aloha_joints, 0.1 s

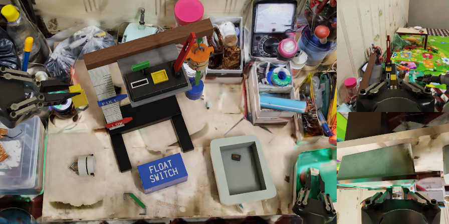R joints -67 31 -34 96 -131 -41 -57, 356 -391 73, 89 -27 -38, 28 96 -1, 19. L joints -7 -7 41 -115 -68 15 44, 422 111 476, 25 -87 -42, -96 -28 0, 12. Camera 121 -30 1148, 36 -2 -93, -4 -100 0
[-0.119, -0.115, 0.720, -1.999, -1.183, 0.269, 0.769, 0.12, -1.163, 0.540, -0.586, 1.681, -2.295, -0.711, -0.995, 0.20]

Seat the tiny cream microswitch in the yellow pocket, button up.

[-0.119, -0.115, 0.720, -1.999, -1.183, 0.269, 0.769, 0.00, -1.164, 0.539, -0.586, 1.680, -2.293, -0.713, -0.994, 0.39]
